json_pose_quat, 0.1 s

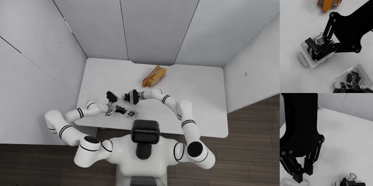R 373 133 68, 11 66 -75, 97 10 23, 1. L 276 146 72, 17 -47 -87, -61 -74 29, 18. Camera 15 12 1276, 32 2 -95, 4 -100 0
{"right": {"position": [0.373, 0.133, 0.068], "rotation": [0.180, -0.596, -0.719, -0.308], "gripper": 0.001}, "left": {"position": [0.276, 0.146, 0.072], "rotation": [0.206, 0.920, -0.295, 0.156], "gripper": 0.018}}

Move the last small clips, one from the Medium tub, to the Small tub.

{"right": {"position": [0.372, 0.139, 0.083], "rotation": [0.177, -0.594, -0.721, -0.310], "gripper": 0.000}, "left": {"position": [0.277, 0.146, 0.072], "gripper": 0.000}}
